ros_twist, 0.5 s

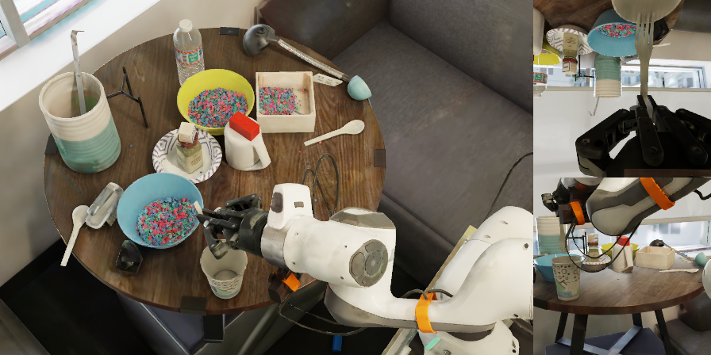R 428 288 244, 87 5 -48, -6 100 0, 9. Camera -8 696 1284, 33 -43 -84, -79 -61 1

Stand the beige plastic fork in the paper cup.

twist: {linear: {x: -0.008, y: 0.004, z: -0.131}, angular: {x: 0.00, y: 0.00, z: 0.00}}
gripper: {position: 0.000}
